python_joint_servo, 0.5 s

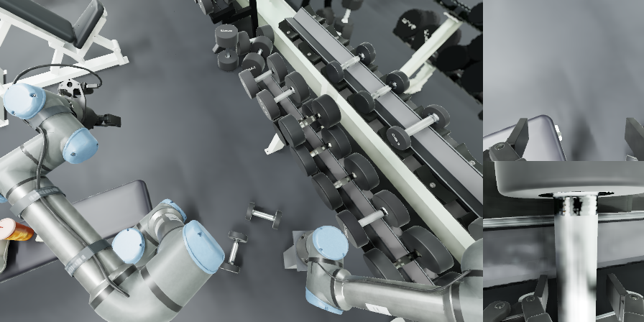R joints -194 -128 -57 -60 86 -38, -355 -1143 780, -18 -38 -91, -90 -31 31, 57. L joints -44 -54 -111 -85 71 40, 372 418 921, 46 -1 -89, 3 -100 2, 87. Camera -123 -35 1574, 47 -1 -88, -2 -100 0
right.servo_j([-3.386, -2.239, -0.987, -1.055, 1.494, -0.659])
right.gripper.move(0.057)
left.servo_j([-0.769, -0.943, -1.938, -1.487, 1.236, 0.691])
left.gripper.move(0.087)

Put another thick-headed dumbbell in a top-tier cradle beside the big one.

right.servo_j([-3.343, -2.030, -1.072, -1.232, 1.468, -0.650])
right.gripper.move(0.056)
left.servo_j([-0.768, -1.014, -1.912, -1.444, 1.236, 0.691])
left.gripper.move(0.088)
